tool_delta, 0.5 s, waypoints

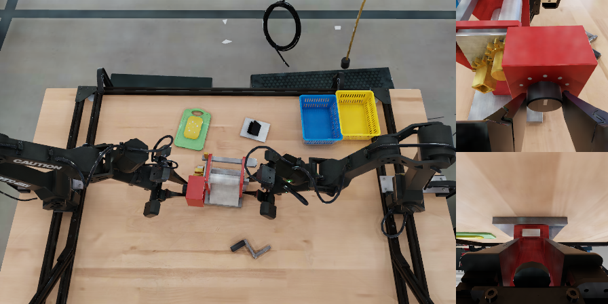R 47 986 335, -81 58 10, -12 0 -99, 32. L -122 920 307, 81 58 -9, -11 -1 -99, 28. Camera 1028, -1 91 41, 100 1 0

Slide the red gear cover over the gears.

R500500500500500500499 L500482500500500501472
